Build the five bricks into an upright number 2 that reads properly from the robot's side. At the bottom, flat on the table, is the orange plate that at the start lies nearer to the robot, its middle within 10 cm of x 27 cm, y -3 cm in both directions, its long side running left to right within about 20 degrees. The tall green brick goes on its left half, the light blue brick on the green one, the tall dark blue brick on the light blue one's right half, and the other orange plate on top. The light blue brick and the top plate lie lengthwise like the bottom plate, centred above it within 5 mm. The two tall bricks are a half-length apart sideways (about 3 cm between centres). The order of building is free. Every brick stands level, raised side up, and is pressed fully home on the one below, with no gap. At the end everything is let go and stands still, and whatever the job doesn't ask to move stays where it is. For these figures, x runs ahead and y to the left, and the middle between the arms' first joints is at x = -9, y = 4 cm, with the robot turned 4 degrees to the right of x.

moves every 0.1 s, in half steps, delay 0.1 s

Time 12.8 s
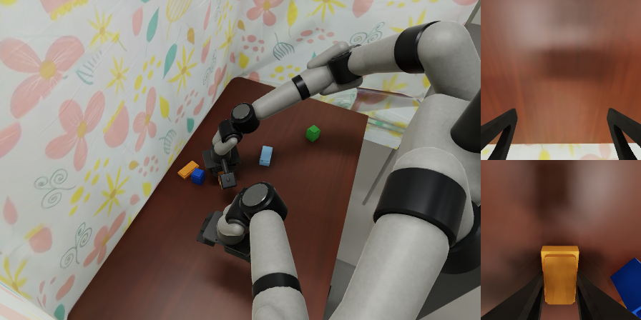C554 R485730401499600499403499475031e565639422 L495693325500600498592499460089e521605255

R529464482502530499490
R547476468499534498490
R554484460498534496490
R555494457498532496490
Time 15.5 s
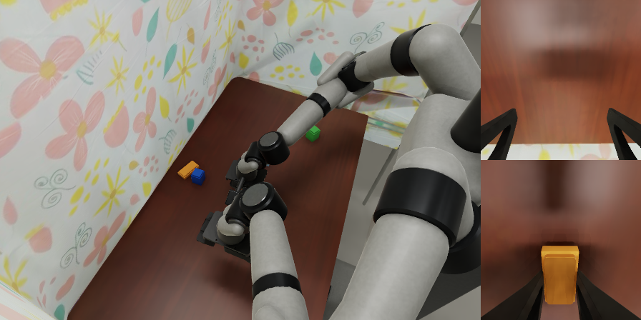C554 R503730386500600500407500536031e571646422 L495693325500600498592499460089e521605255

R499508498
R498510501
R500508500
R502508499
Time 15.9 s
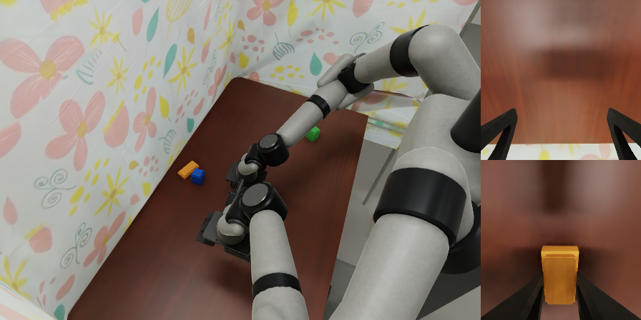C554 R503732386500600500407500536031e571647422 L495693325500600498592499460089e521605255

R500508500
R500506500
R499504503
R501504502
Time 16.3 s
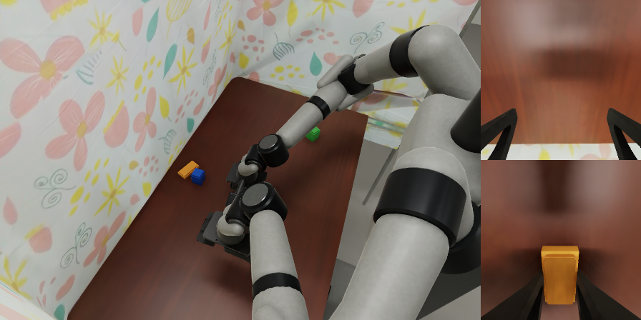C554 R503732385500600500407500536031e571648422 L495693325500600498592499460089e521605255

R501504502
R501504502
R501504502
R501504502
R503504501
R503504501
R503504501
R503504501
R503504501
R503504501
R503504501502498499523
R503504501502498499523
R503502501500500500519
hold
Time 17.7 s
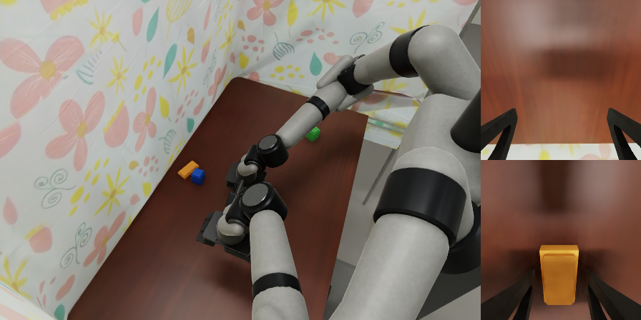C554 R503733386500600500407500536051e571648422 L495693325500600498592499460089e521605255

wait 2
R503500497
R505476502
R511452506
R533440533501508497500
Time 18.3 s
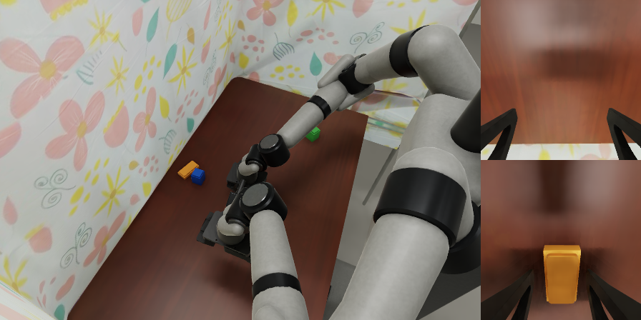C554 R504729385499600499406500535052e574646424 L495693325500600498592499460089e521605255

R551440563502516499500
R563466575503518497500
R557482571503518497500
R554492559501516497500
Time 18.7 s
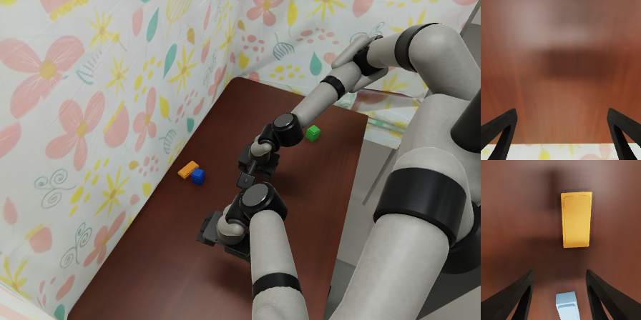C554 R514721396500600500410500544052e583639431 L495693325500600498592499460089e521605255

R554490555500514500500
R556490560502514499500
R555490558501514497500
R553490557499514498505
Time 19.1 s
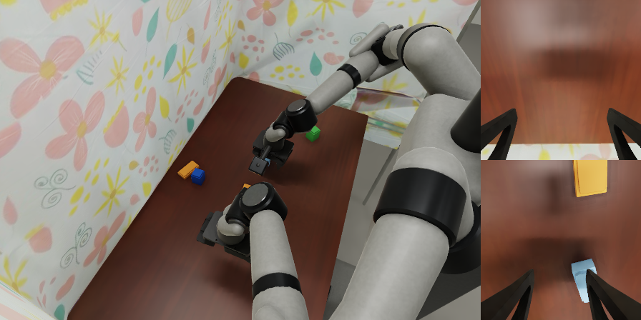C554 R524720407500600500414500552052e594634435 L495693325500600498592499460089e521605255

R552488555500514500505
R556490556501514497500
R557490553501512497500
R554490555500512500500
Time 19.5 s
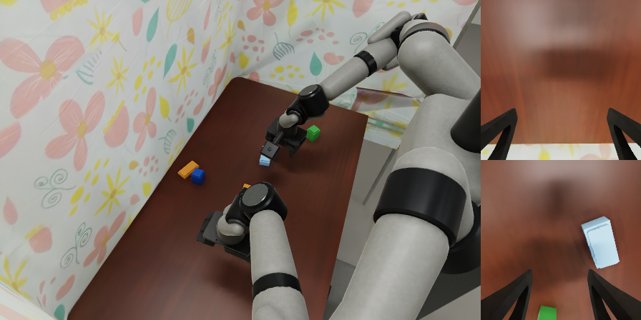C554 R534718417500600500419500559056e605627438 L495693325500600498592499460089e521605255

R554490555500512500500
R557490557501514497500e531432501
R556488556501514497500e527428496
R548484562502514499500
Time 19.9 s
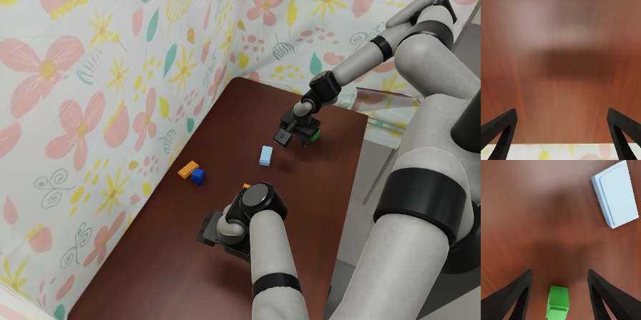C554 R546717425501600497425502566056e612617438 L495693325500600498592499460089e521605255

R546484567504514500500
R549490559502514499500
R544492552502512499500
R532492540502508499500
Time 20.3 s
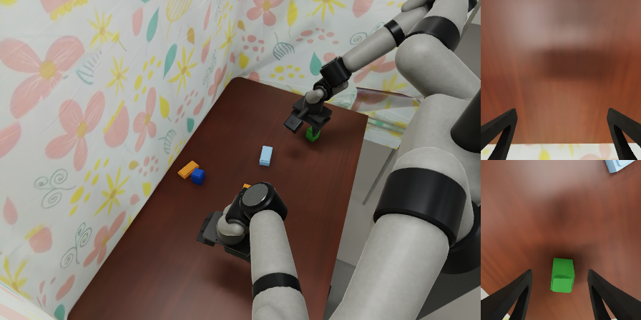C554 R554715436500600499430501572056e616608437 L495693325500600498592499460089e521605255

R521502528502510499505
R518510520500512500505
R517512518500510500500
R515510517502508499500
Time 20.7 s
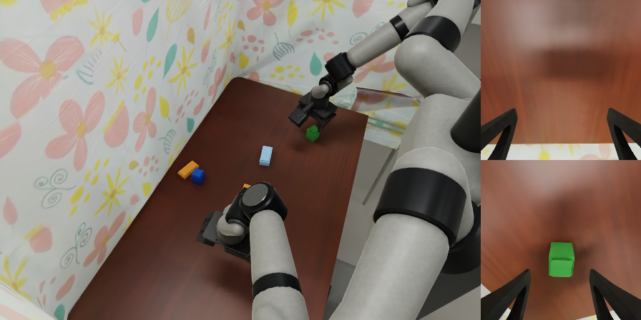C554 R558717440500600499435500576059e618605436 L495693325500600498592499460089e521605255

R511506515502506499500
R506508508
R500508504
R501508502
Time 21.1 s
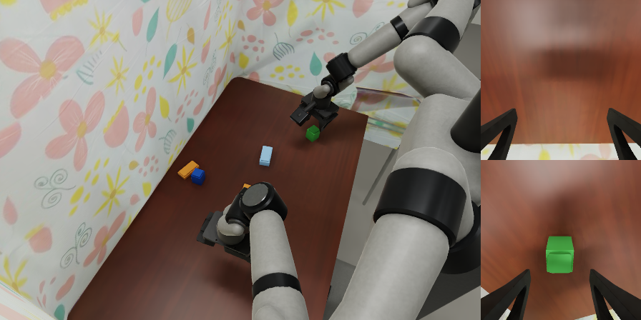C554 R560718443500600500437500577059e618606436 L495693325500600498592499460089e521605255

R498508501
R497508503
R497508503
R495504503
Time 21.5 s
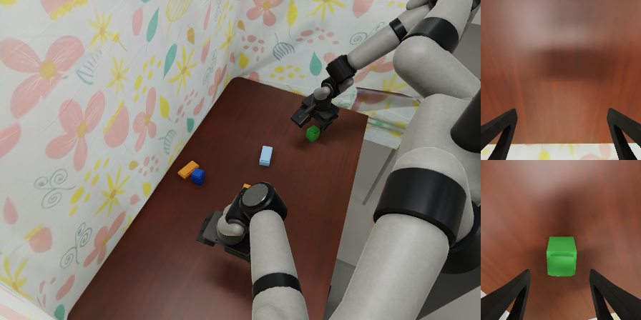C554 R560720442501600499437501578059e618607436 L495693325500600498592499460089e521605255

R495500504
R494496505
R496496506
R496496506
R496496506
R496496506
R494496505
R495498504
R497498503
R497498503
R497498503
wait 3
R498516501500500500495
R498532501500500500495
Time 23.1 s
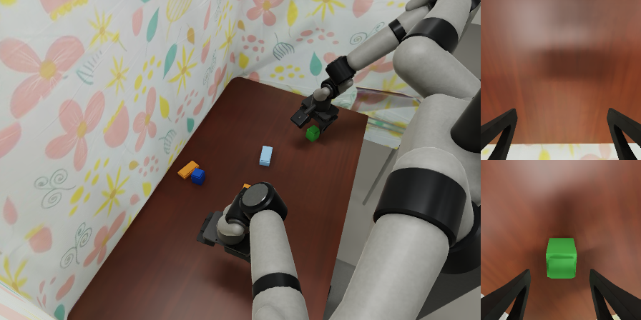C554 R560721443500600500437500578058e617609437 L495693325500600498592499460089e521605255

R497538499498500501490
R499538494498500501493
R498524496
R498514496
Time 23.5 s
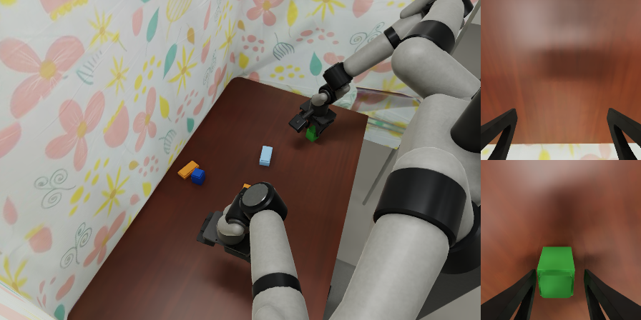C554 R559728443500600500437500578048e616613437 L495693325500600498592499460089e521605255

R499504498500500500465
R500502500500500500465
R500500500500500500478
R500500500500500500482
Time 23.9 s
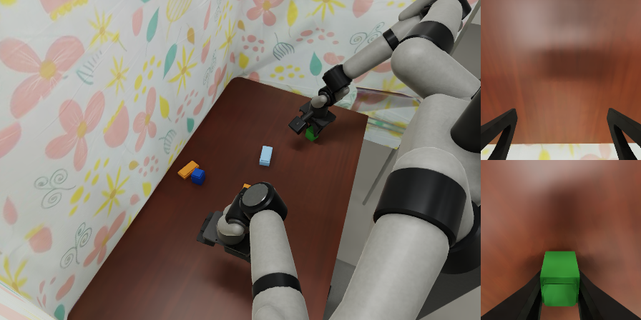C554 R559728443500600500437500578031e616614437 L495693325500600498592499460089e521605255

R500500500500500500482
R500500500500500500482
R492478493
R485458483
R468458464500494500490
R459470453499490498490
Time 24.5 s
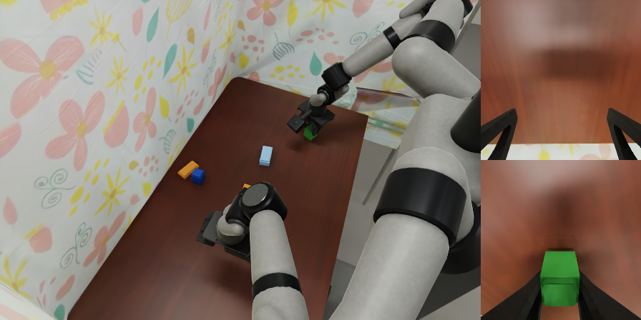C554 R556723441499600501436499577031e615613438 L495693325500600498592499460089e521605255

R458482447497488499490
R454492438496488500490
R454496442497488499490
R449496437498488501490
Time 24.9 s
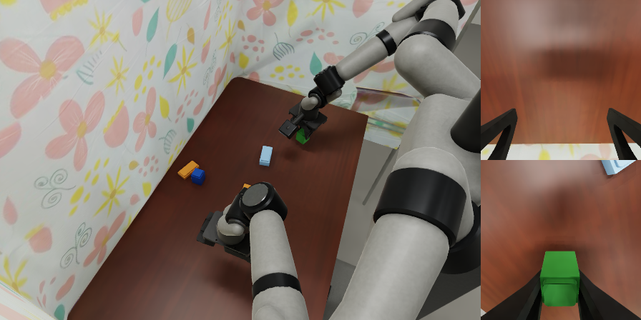C554 R547721431500600501430499571031e612617438 L495693325500600498592499460089e521605255

R449496433497486499490
R450496435497486499490e453528498
R447496438498488501490e450524497
R445494448500488500490
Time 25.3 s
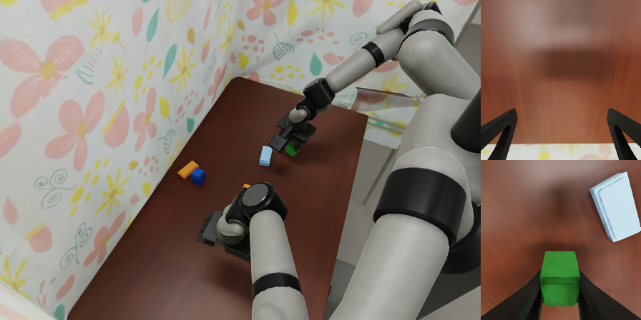C554 R538721418501600499424501565031e604624438 L495693325500600498592499460089e521605255

R445492446500488500490
R451496441498488501490
R451498441498486501490
R452496443499486498490
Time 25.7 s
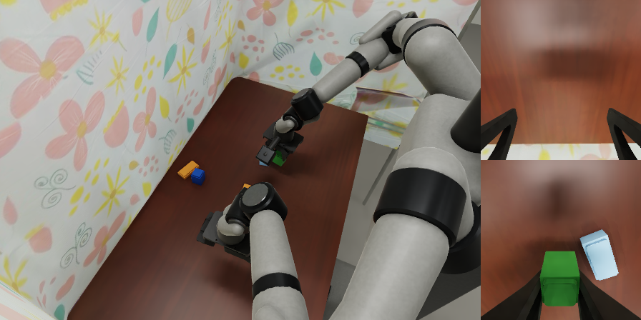C554 R527720409499600499418500558031e594629436 L495693325500600498592499460089e521605255

R452494443499488498490
R447494443500488500490
R450496444500488500490
R452496443500486500490
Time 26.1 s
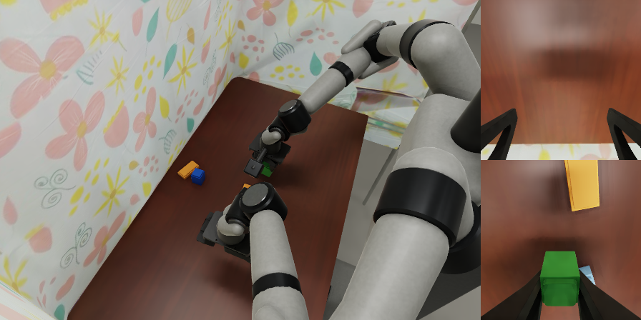C554 R517719398500600499414500551031e583633432 L495693325500600498592499460089e521605255

R451496441500486500490
R455498446499488498490
R461498449499490498490
R473498466502492499490
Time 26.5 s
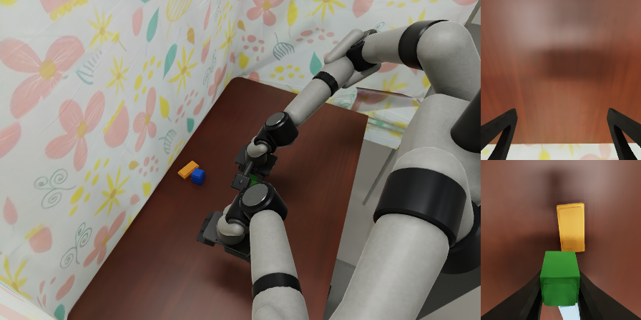C554 R507719388500600499410500544031e573635428 L495693325500600498592499460089e521605255

R480504472502490499490
R486508478501490497490
R486508478499492498490
R488504479500492500490
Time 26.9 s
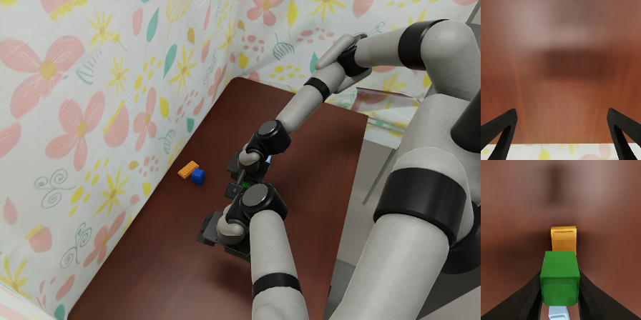C554 R503720384500600500408500539031e567636424 L495693325500600498592499460089e521605255

R491504484500494500490
R498508490
R500512496
R503512497
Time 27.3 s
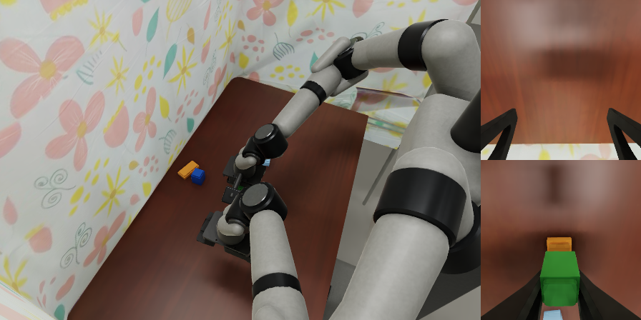C554 R501720382499600500407499537031e566636423 L495693325500600498592499460089e521605255

R503514497
R505514496
R503512497
R503506497
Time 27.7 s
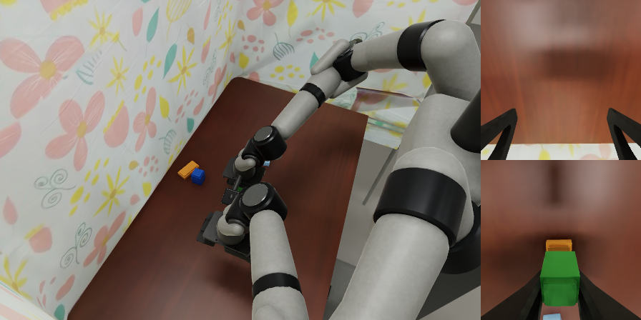C554 R501722382500600500407500537031e565637422 L495693325500600498592499460089e521605255

R501502497
hold
R503502497
R503502497
R503502497
R503502497
R503502497
R503502497
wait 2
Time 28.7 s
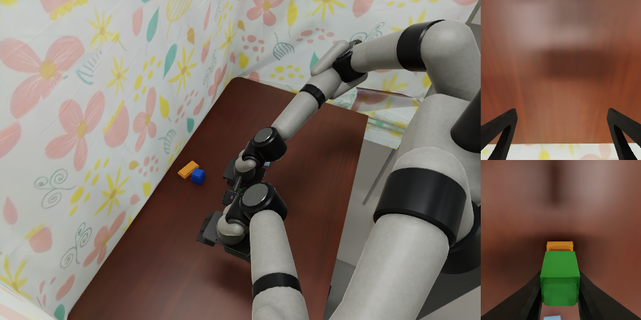C554 R502723382500600500407500537031e565638422 L495693325500600498592499460089e521605255

hold
R500504500
R501508502
R500508500
R501508502
R500506500
R501506502
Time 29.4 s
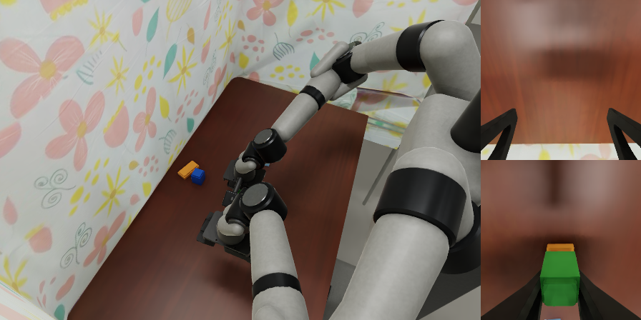C554 R502724382500600500407500537031e565639422 L495693325500600498592499460089e521605255

R501506502
R501506502
R501504502
R501504502
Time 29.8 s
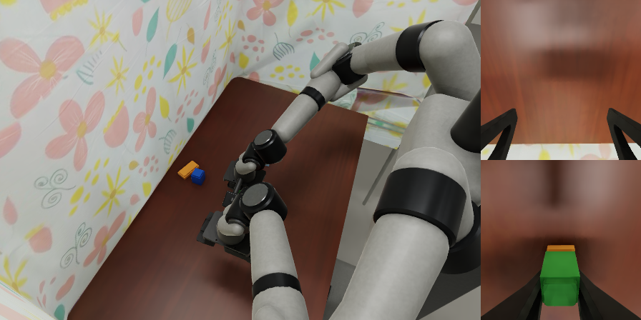C554 R502725382500600500407500537031e565639422 L495693325500600498592499460089e521605255

R498506501
R499508503
R501510502
R503510501
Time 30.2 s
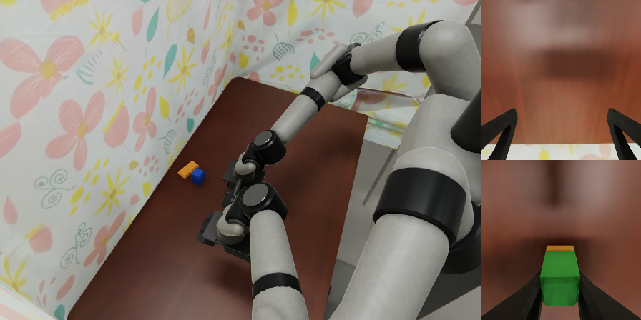C554 R501726382499600500407499536031e565639421 L495693325500600498592499460089e521605255

R503506501
R501504502
R501504502
R501504502
R501504502
R501504502
R501504502
R503504501
R501504502
R503504501
R503504501
R501504502
R501504502
R503504501499500498522
R503504501499500498522
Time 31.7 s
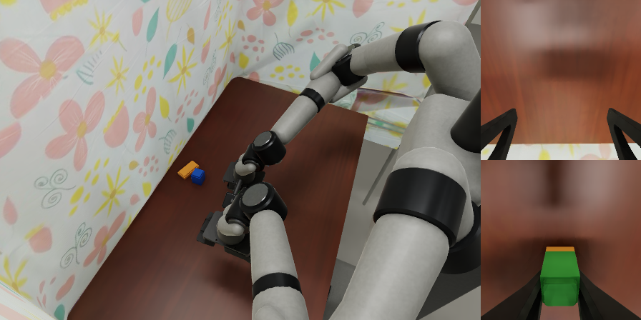C554 R501726382499600500407500536034e565640421 L495693325500600498592499460089e521605255

R503504501499500498519
hold
hold
hold
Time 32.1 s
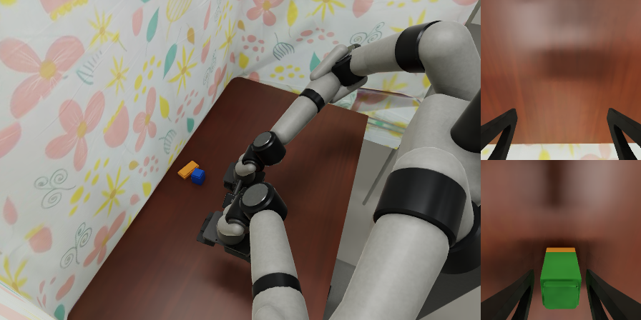C554 R502727382500600500407500536052e566639422 L495693325500600498592499460089e521605255

hold
R503472505
R504444509
R513440534500498500500
R523454560502496499500
R533468571502496499500
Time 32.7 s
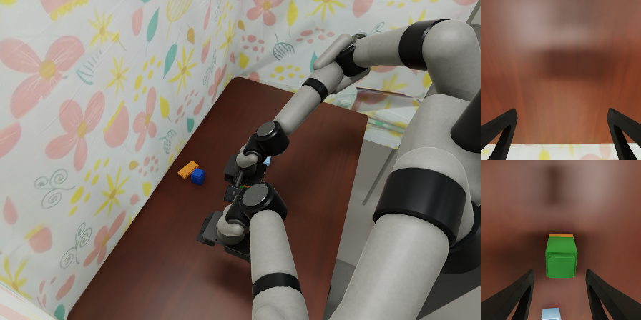C554 R503717386499600500406499533052e569633426 L495693325500600498592499460089e521605255

R536484569502496499505
R535498566499494498505
R537508571501494497500
R528504551
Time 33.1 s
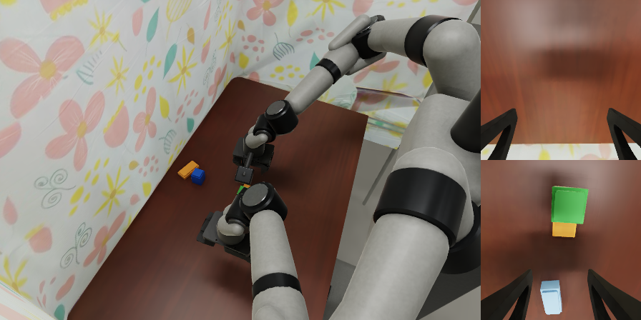C554 R510717399500600499404500529055e578626432 L495693325500600498592499460089e521605255

R524504548500498500500
R524506553498494501500
R530508565502496499500
R521504556
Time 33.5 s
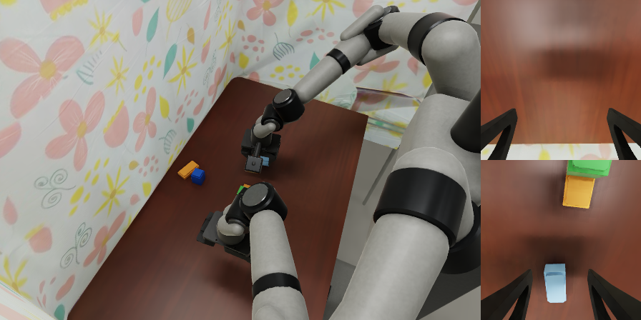C554 R515718409501600499403501525055e584623434 L495693325500600498592499460089e521605255

R512510541501496502505
R509516533501494502505
R511518533
R509514524501498502500
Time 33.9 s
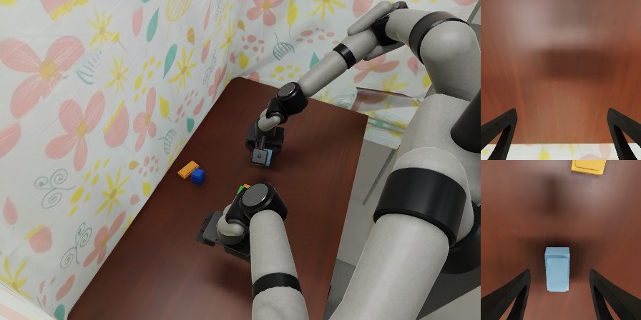C554 R518721415501600499403501522059e588621435 L495693325500600498592499460089e521605255

R506510517
R503504516
R499504512
R497506508
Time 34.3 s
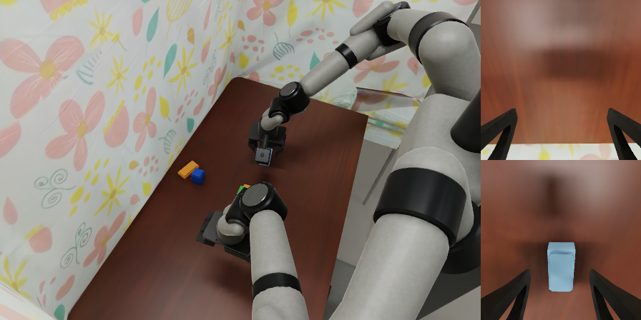C554 R519723417501600499402501521059e589622436 L495693325500600498592499460089e521605255

R496508506
R497508503
R495508503
R494508501
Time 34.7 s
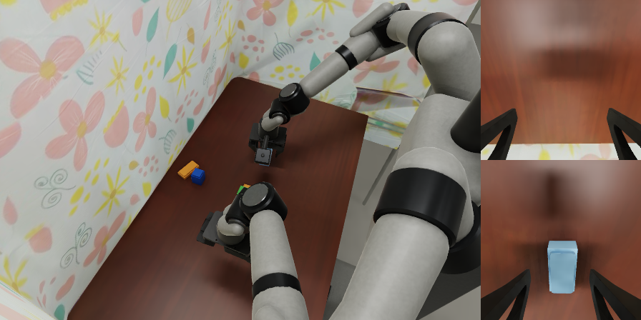C554 R519725418501600499402501522059e589623436 L495693325500600498592499460089e521605255

R495506503
R495500503
R495498503
R493496503
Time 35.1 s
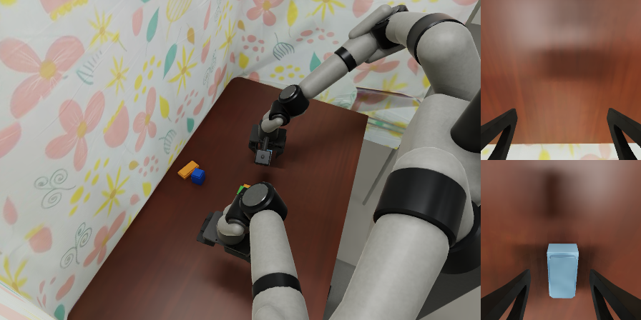C554 R519726418501600499402501522059e589624435 L495693325500600498592499460089e521605255

R495496503
R495496503
R495496503
R495496503
R495496503
R496498502
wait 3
R499510498500500500495
R500522496502500499495
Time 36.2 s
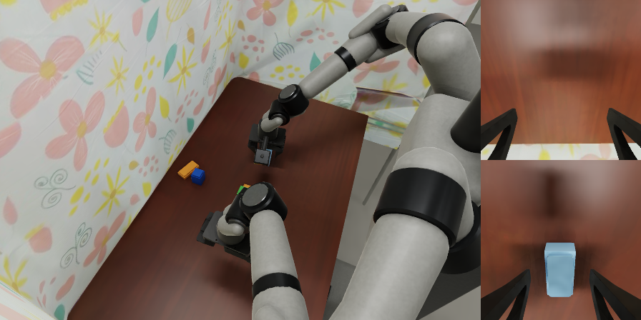C554 R519726418500600500402500522058e589624435 L495693325500600498592499460089e521605255

R502530495500500500490
R502528495499502498493
R504520500
R500510500
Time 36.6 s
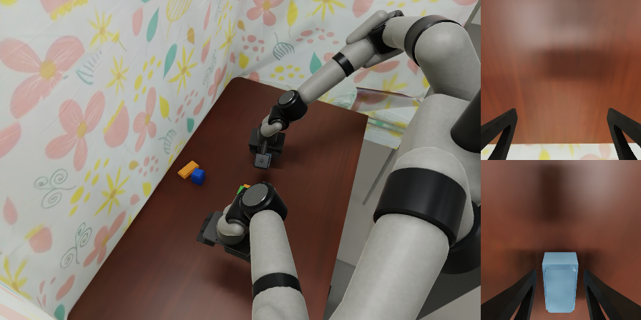C554 R519731417500600500402500522048e588627435 L495693325500600498592499460089e521605255

R500504500500500500465
R501504502500500500465
R501502502500500500478
R501502502500500500482
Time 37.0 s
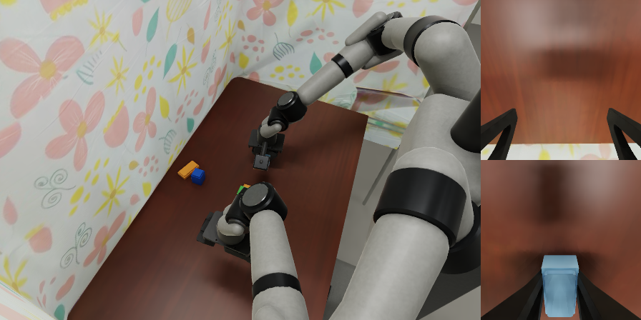C554 R519731417500600500402500522031e588627435 L495693325500600498592499460089e521605255

R501502502500500500482
R501502502500500500482
R501476497
R499448494
R484426465500504500490
R473420442499510498490
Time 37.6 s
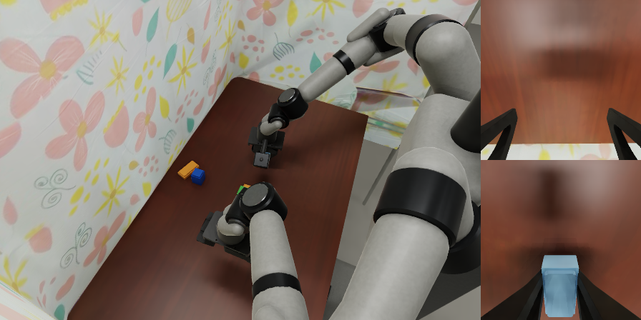C554 R517723416499600501403499524031e587625435 L495693325500600498592499460089e521605255

R470448421497508497490
R471472417497504499490
R475486421498506496490
R489492443496504495490
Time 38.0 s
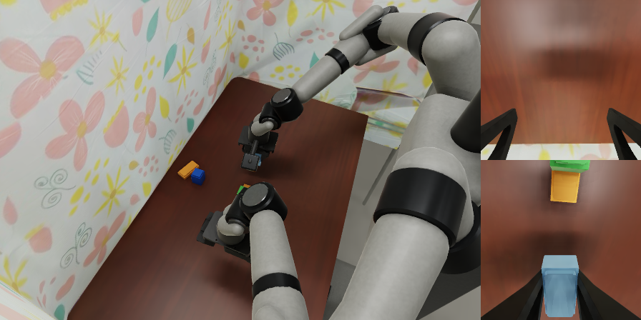C554 R510716403499600501404499529031e581624433 L495693325500600498592499460089e521605255

R485490443497502497490
R483490444499506498490
R475488430497504499490
R483492444
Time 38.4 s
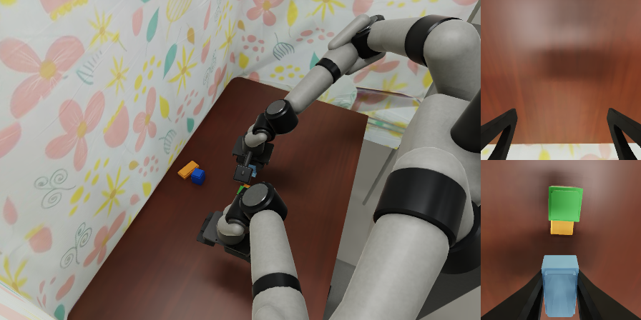C554 R506713392498600500405498531031e574628430 L495693325500600498592499460089e521605255

R490498458498504496490
R491500467500508496490
R493502466498506496490
R496502467
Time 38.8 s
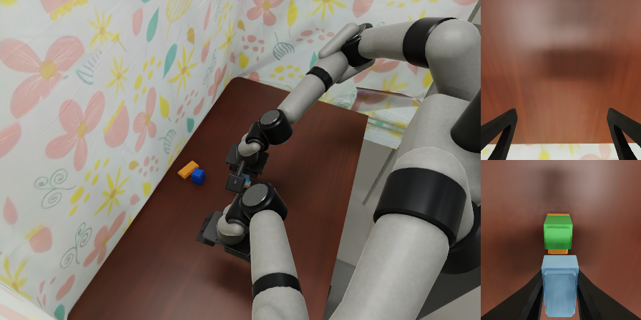C554 R502713386499600501406498534031e568630426 L495693325500600498592499460089e521605255

R500504476498504496490
R502502486
R504506489
R506510495
